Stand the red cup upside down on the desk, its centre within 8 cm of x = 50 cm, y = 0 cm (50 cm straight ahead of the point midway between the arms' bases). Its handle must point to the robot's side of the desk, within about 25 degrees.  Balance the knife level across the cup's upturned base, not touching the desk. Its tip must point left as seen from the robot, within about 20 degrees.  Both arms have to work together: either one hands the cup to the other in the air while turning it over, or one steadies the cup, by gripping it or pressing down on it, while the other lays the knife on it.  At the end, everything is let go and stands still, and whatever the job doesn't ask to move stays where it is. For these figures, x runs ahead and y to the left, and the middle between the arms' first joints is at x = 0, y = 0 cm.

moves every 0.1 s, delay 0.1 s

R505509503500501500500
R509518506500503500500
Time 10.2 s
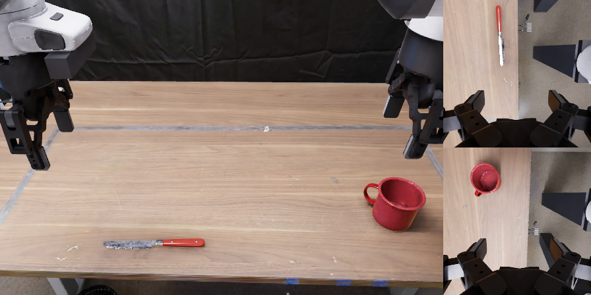C540 R563586355498600502498502400085e561503235 L437590354501600495497495400085e435502239

R516531511499505500500
R521543513499506500500
R524550514498507499500
R520542511498505499500
R521542511498505499500
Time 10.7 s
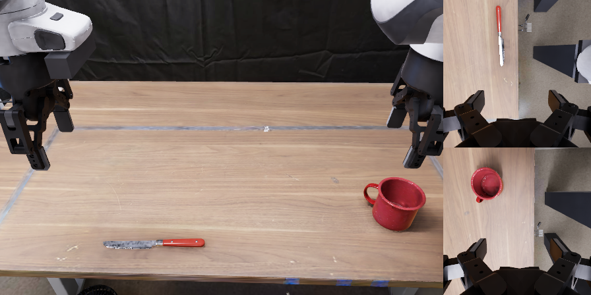C540 R568595359497600503492503400085e561501241 L437590354501600495497495400085e435502239

R521541512498506498500
R524545513498506498500
R520539510498505498500
R521541510498506498500
R522543511498506498500
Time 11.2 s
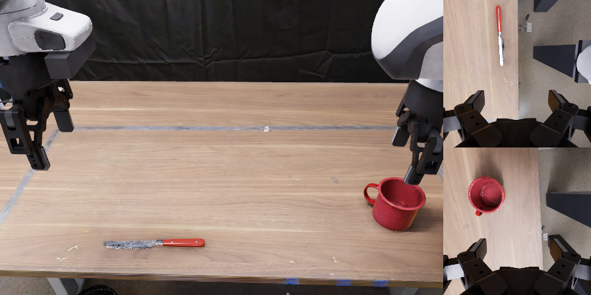C540 R574608363498600502486502401085e561497254 L437590354501600495497495400085e435502239

R524546513499507498500
R520540510498506499500
R520541510498506499500
R518539510498505499500
R518536511499505499500
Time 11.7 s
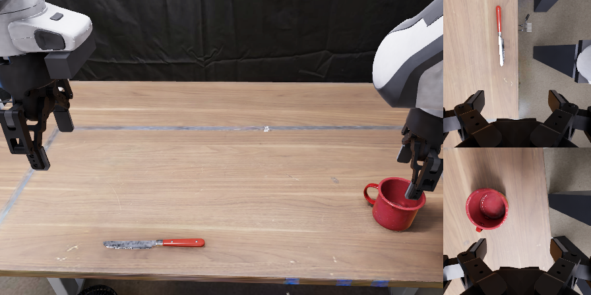C540 R581621367498600502480501402085e563495268 L437590354501600495497495400085e435502239

R516533511498505499500
R514528510498504499500
R511521509499504499500
R509518508499503499500
R508516507499503499500
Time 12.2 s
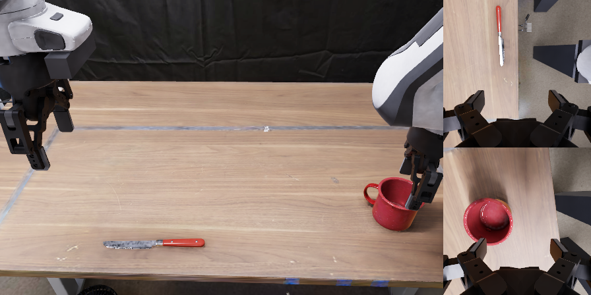C540 R585630369499600501476501403085e565495279 L437590354501600495497495400085e435502239

R507515506
R507515505
R507515505499503499500
R507515504499503499500
R506514504
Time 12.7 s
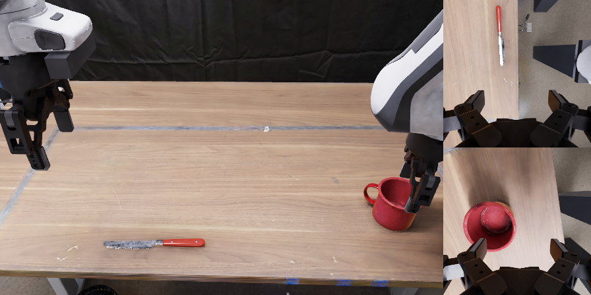C540 R586634370499600500474500403085e565496283 L437590354501600495497495400085e435502239

R505511503
R505509503
R504507503
R504506503
R504505502
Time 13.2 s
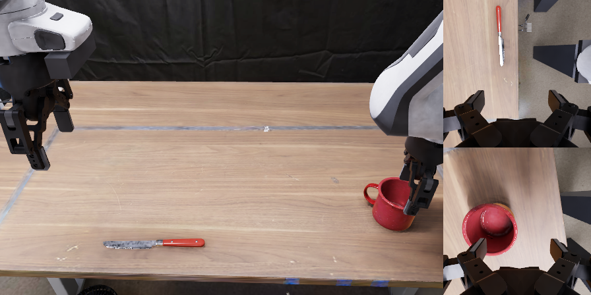C540 R587636371500600500473500404085e566496286 L437590354501600495497495400085e435502239

R504505502
R503505501
R502504501
R502502501
hold
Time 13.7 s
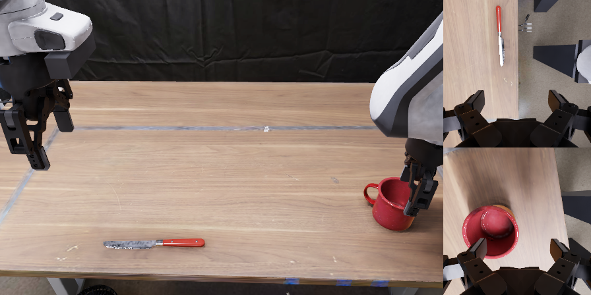C540 R587637371500600500472500404085e566497287 L437590354501600495497495400085e435502239

hold
hold
hold
hold
hold
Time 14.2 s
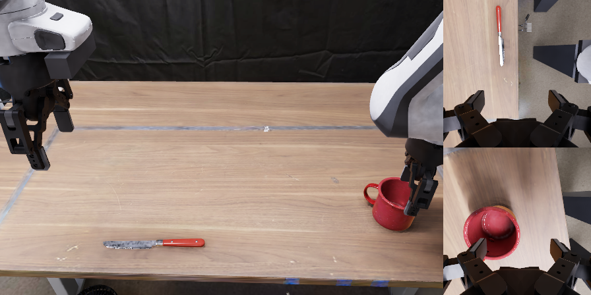C540 R588637372500600500472500404085e566497288 L437590354501600495497495400085e435502239

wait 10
R500507499500500501460 L501500501500498499462
R500514500500500501460 L502500503500495498462
R500526500500500501461 L506501506499489495464
R500537501500500501471 L509501510498483492473
R500541502500500501481 L512502514496478489482
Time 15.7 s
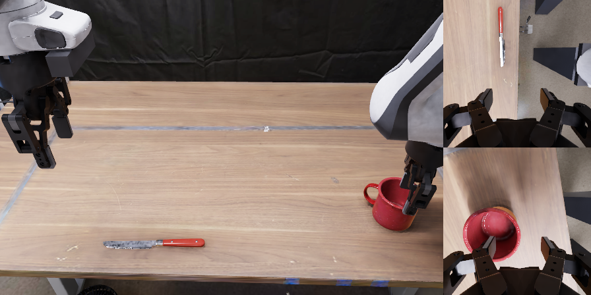C540 R588639372501600500472500404057e566497290 L438590354503600495502495400060e436502240

R500540502500500501491 L513504517495475488492
R500531502 L513505519493474488500
R499522503 L513505520492473488500
R499514504500499501460 L513505521491473488500
R498510505501499501460 L513505521490473488500
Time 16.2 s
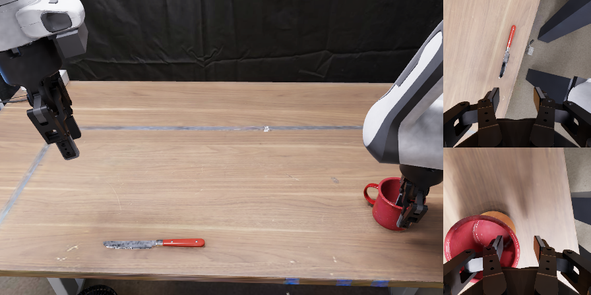C540 R589649371501600499471499404041e568500299 L443590358518598494530488405047e436500245

R498507506501499501461 L513505521489474488500
R498507505501499501471 L513504520488474488500
R498507505501499501481 L514504520487475488500
R498507504500499501490 L514503519486475488500
R497502501499499502493 L514503518485475488500
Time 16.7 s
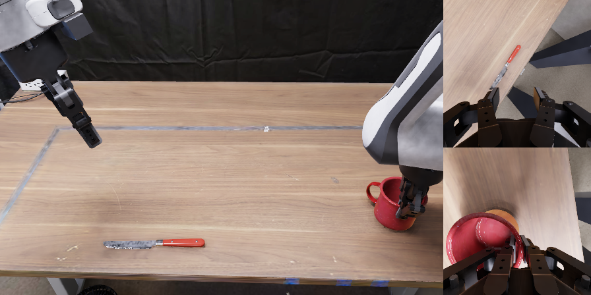C540 R589649372501600501471501404008e568500299 L448591364535593492555473421047e436497255

R497494502499499502493 L514502517484476488500
R495479502500498503493 L513502517483476488500
R494464502500498503493 L513502517482477488500
R494466502500498503493 L510502513486484491500
R484466504502495508493 L510502513485484491500
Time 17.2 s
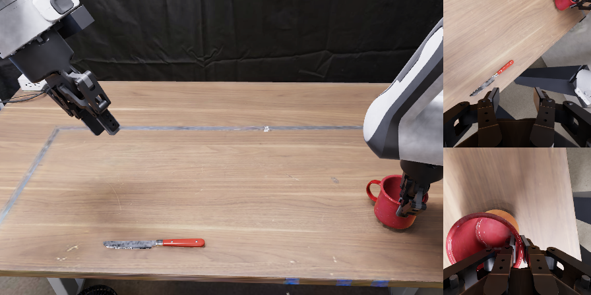C540 R589646372500600500472500404008e568499297 L452592370550586490570453446047e435495264

R474472504504492513493 L511501514484483491500
R462478505505488519493 L513500516482481489500
R455482507507486522493 L513501517480480489500
R451484508509485523493 L513502518479480489500
R450485510510484524493 L513503518478480489500
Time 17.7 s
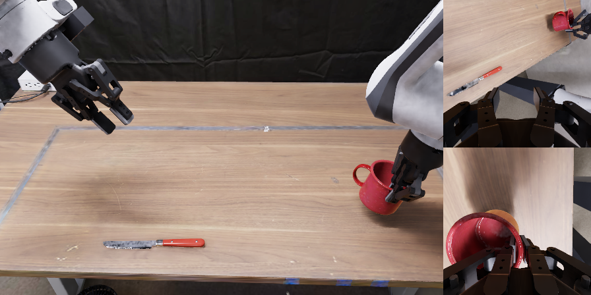C540 R580638374482598505481502402008e566497290 L456592374561578488573438471047e435495273

R449485512511484524493 L513502518478481488500
R449485513512485524493 L513502519477482488500
R450484514514485523493 L513502519477483488500
R451485515515486523493 L513502519476483489500
R451486515515486523493 L513502519475484489500
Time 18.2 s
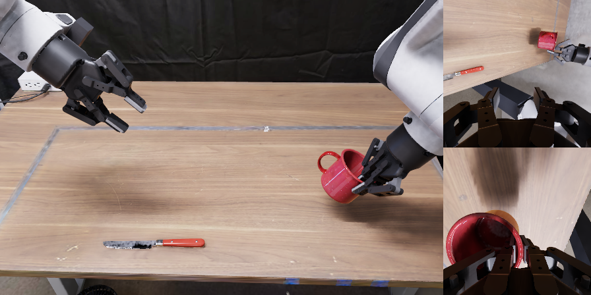C540 R563634377454588513496512401008e565497290 L461593379574566486567426506047e433496283

R452488515516487523493 L513501519475484489500
R452489516517488523493 L513501519474485489500
R453490517517488523493 L512501519474486489500
R453490517518489522493 L512501519474487489500
R454490517519490522493 L512501520473488489500
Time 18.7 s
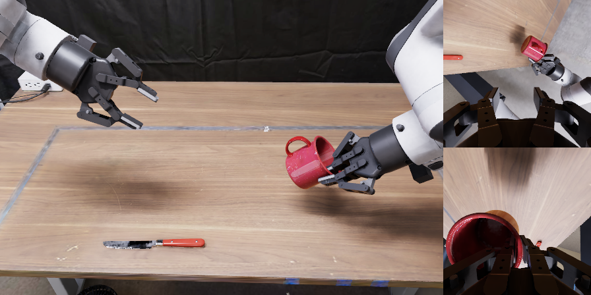C540 R546630380429568519504531405008e565498294 L466593384584552485554425540047e432498294

R454489518520491522493 L512501520473488489500
R453489517520492522493 L512502520473489489500
R453489518520493522493 L512502520472490489500
R454490518521493522493 L511502520472491489500
R454490518522494522493 L512502519472492489500
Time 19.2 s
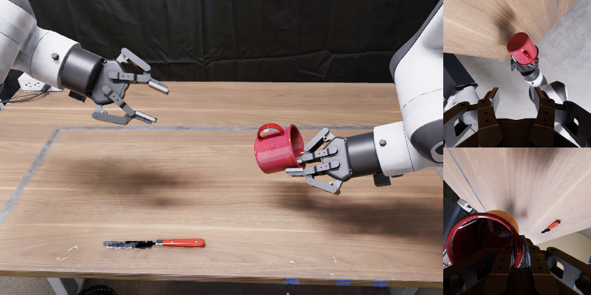C540 R530626383413542523503553415008e566502303 L471593390592537484537437568047e431501304

R456490518522496523493 L513502519473493489500
R457490518522497522493 L522504514477495491500
R460490518521498522493 L529505510481497492500
R471492516516499516493 L526504506487498494500
R481494514512500512493 L528503503492500496500
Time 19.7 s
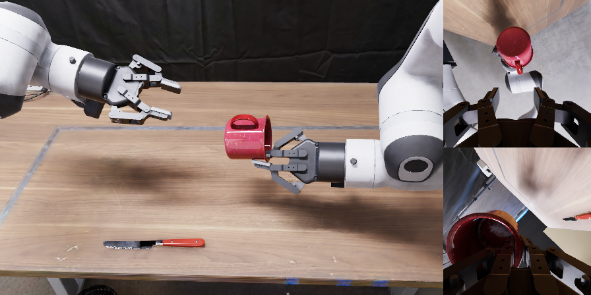C540 R514623386404514525492571430008e566508315 L477595394596523484525455586047e431505313

R489494512509501509493 L526503501495500498500
R492492511507501507493 L524503501497500498500
R494492510506501506493 L522504501
R494492509505501506493 L519506501
R494493508505501506493 L516507500
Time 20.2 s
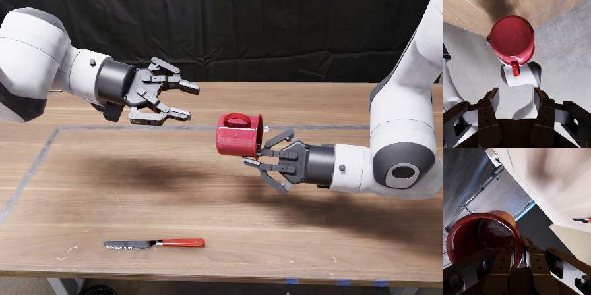C540 R510623388403506525488575435008e567511320 L485595393596519481525458587047e433506314

R495494507504501505493 L512507501498498500500
R496495507504501505493 L511507501498498501500
R497494507503501504493 L511506501
R497494507503501504493 L513506501
R497494507503501504493 L513506500
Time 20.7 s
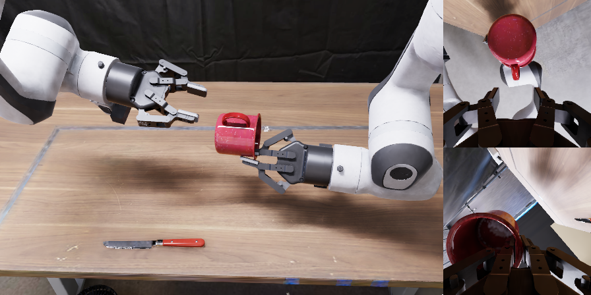C540 R509623388403503525486575436008e567512321 L489596393596519481525458587047e434506314

R498495505503501503493 L511505500
R498498503 L508504500
L506504501
L505503501
L505503501
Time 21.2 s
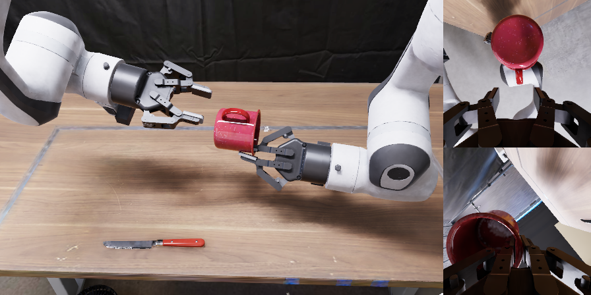C540 R509621389403500526483577438008e567513322 L491596393596519481526458587047e434506314

L505503501
L504503501
L503502500
hold
hold
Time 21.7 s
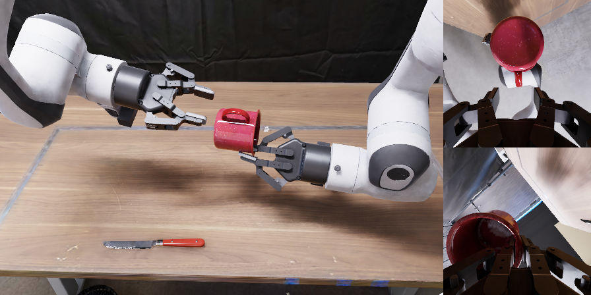C540 R509622390403500526483577438008e567513322 L492597393597519482524460588047e435506314

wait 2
L506501500500499500496
L514502499
L523504497499498500500
L527505496
L526505495498498500500
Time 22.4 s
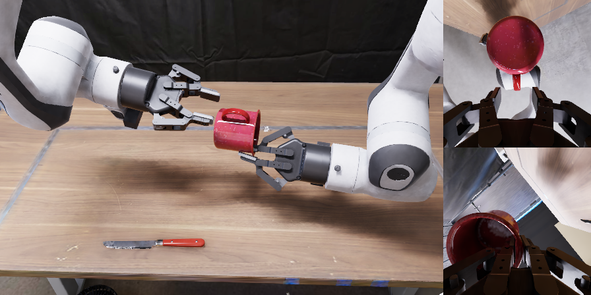C540 R509622390403500526483577438008e567513322 L496598393597519484523460589042e436506314

L521504496
L515502497
L511501498
L509501498499499500500
L509501498
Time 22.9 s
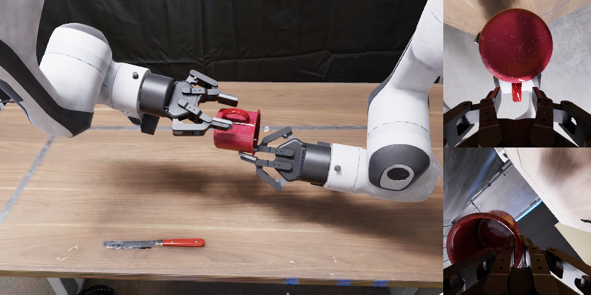C540 R509622390403500526483577438008e567513322 L503600392597519485521462590042e438506314

L509501498
L509501498
L507500499
L504500499
L503500499500499501460
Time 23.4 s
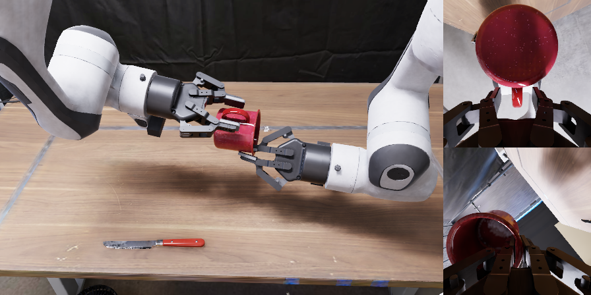C540 R509621390403500526483577438008e567513322 L506601392597519485521463590042e439506314

L502500500500499501460
L502499499500500500460
L502498499500500500469
L501498499500500500478
L501498499500500500487
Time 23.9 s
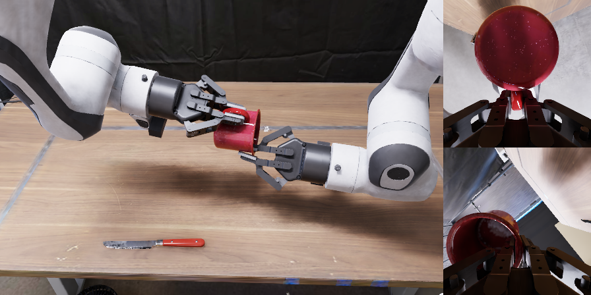C540 R509621390403500526483577438008e567513322 L507601392597519486520463591012e439506314

L501498498500500500488
L501498498500500500488
L501498498500500500488
L501498499
L501498499
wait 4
R501501500499500500535
R502501500499500500535
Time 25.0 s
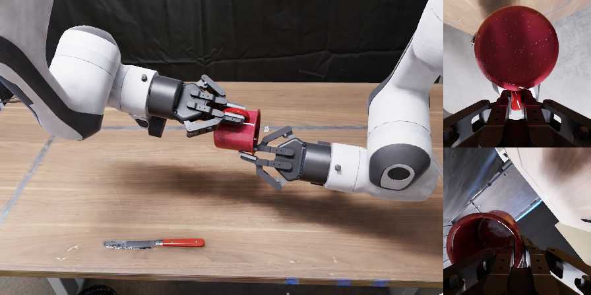C540 R509621389403500526483577438009e567513322 L507601392597519486520463591011e439506314

R508501499499500500532
R513501497500500500523
R527501493500500500514 L496502502502500501490
R539501488500500500505 L496504502504500502490
R538499488 L496503501504500502490
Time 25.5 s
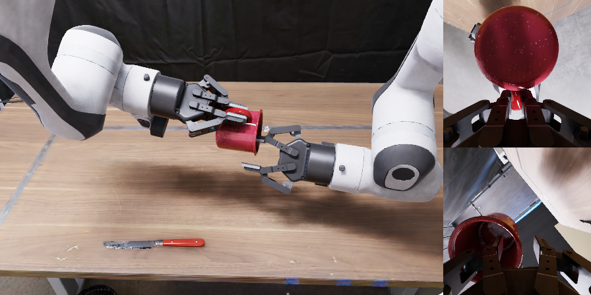C540 R512622389404501526484577438043e568513322 L508600391597519486520463591011e439505313

R542497486 L496506499507501504490
R542496485 L497509497509501506490
R544496483 L497511496512502508490
R546496483 L497513494514503510490
R548496483 L496514493515504512490
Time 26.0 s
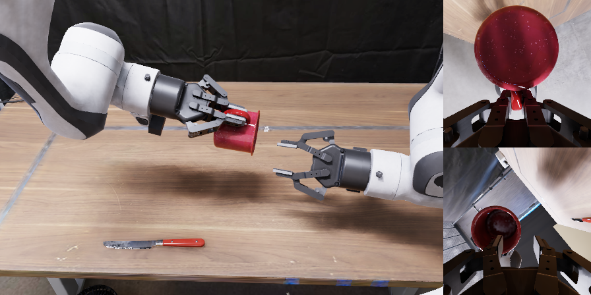C540 R528622385404501527483576438043e574513320 L508602392596526490521459589011e440504311

R548496483 L495515493516504513490
R536497487 L495512493513504510490
R536497488 L494513493514505511490
R538498488501497501500 L494515493515506512490
R538498489501497501500 L494516493516506513490
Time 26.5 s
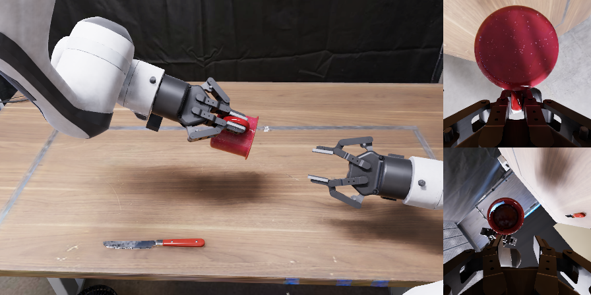C540 R543622380404501528483576437043e580512318 L507607392592540494527450582011e441502306

R535499491501497501500 L494518493518508515490
R530500493501497502500 L494520492519509518490
R519501495501497502500 L493522492520510520490
R511502497500497502500 L493522493521511521490
R506504498500497502500 L493522493521512521490
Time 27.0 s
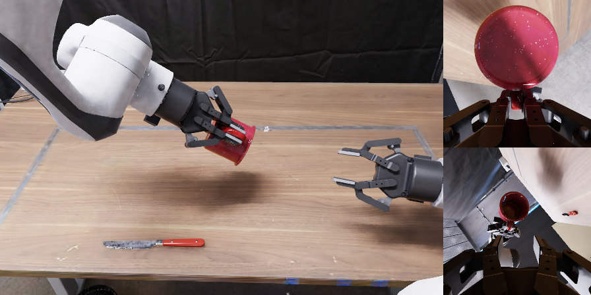C540 R554620378404502528483577438043e583513317 L506613390581558499542442570011e443500302

R503504498500497502500 L493522493520513522490
R503504498500497502500 L493523493519514522490
R503503498500497502500 L493523494519514522490
R504503499500497502500 L493523495518515523490
R504503500 L493523495517516523490
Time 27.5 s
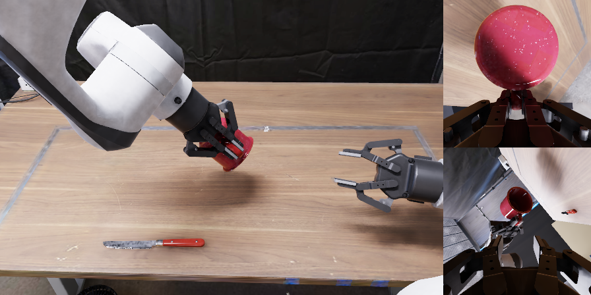C540 R554621377404501527484577438043e584513317 L505621389563577506565443551011e445499297

R503502501 L493522496515517523490
R502501500 L494522497514517523490
L494523498512516524490
L495524498511515524490
R499498500 L496526498510515524490
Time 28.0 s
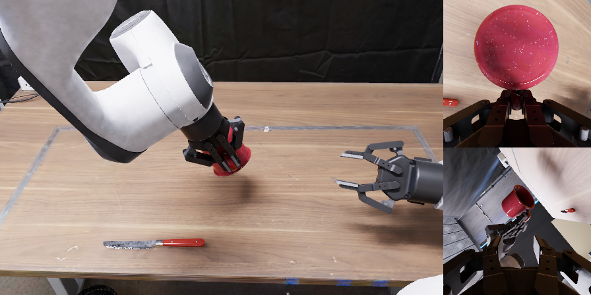C540 R555622377403500525483576437043e585515319 L503628386540591513586458528011e448499296

R499498500 L496528499509515524490
R499498500 L496530500508515524490
L494531502507514524490
L494534503505513522490
L495536504504511519490
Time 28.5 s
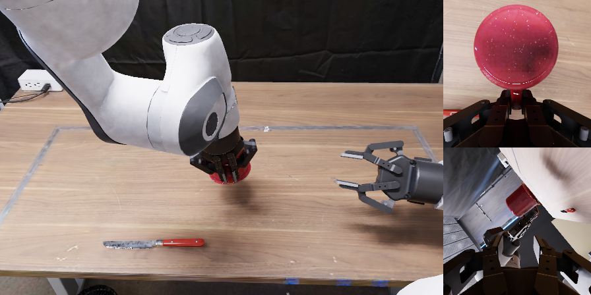C540 R555622377403500525483576437043e585515319 L502634384514597518598484508011e451500298

L496540506503508514490
L497542509502506510490
L497537511501504507490
L496535512500503505490
L496531513500503504490
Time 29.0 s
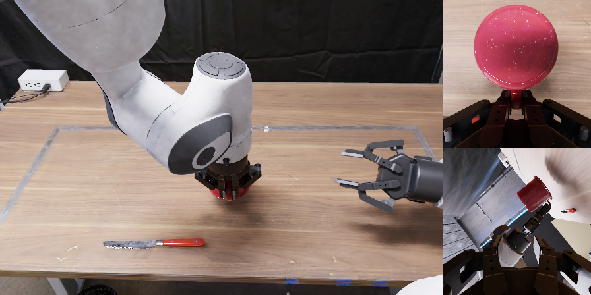C540 R555621377403500525484577438043e585515319 L502645382503598520600497500011e456503303

R499501499 L496528513501502504490
R499501499 L496525512501502504490
R499501499 L497521511501502503490
R499501499 L498519511501502503490
L497519511501502503490
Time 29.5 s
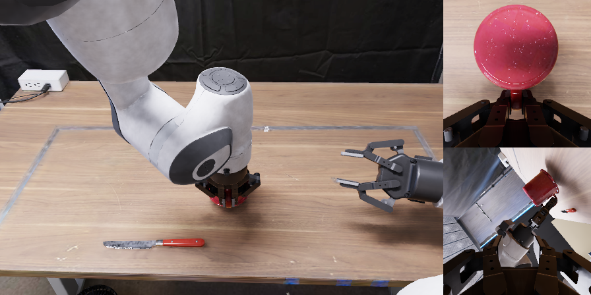C540 R555621377403500525484577438043e585515319 L502650383502598520600497500011e460506307

L497520510501502503490
L496519510500503503490
L496518509500503503490
L496517510500503503490
L497514510501503503490
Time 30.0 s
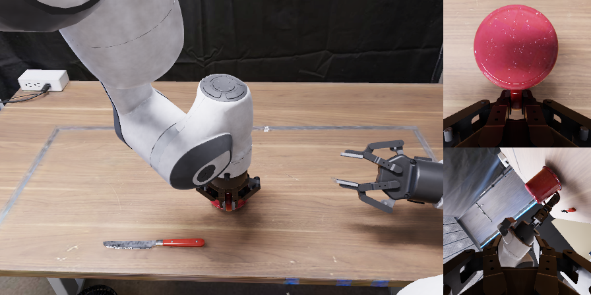C540 R555621377403500525483576438043e585515319 L502653383502598520600497500011e461507309

L496513510501503503490
L496512510501502503490
L496511509500502503490
L496511509500502503490
L497510508500502503490
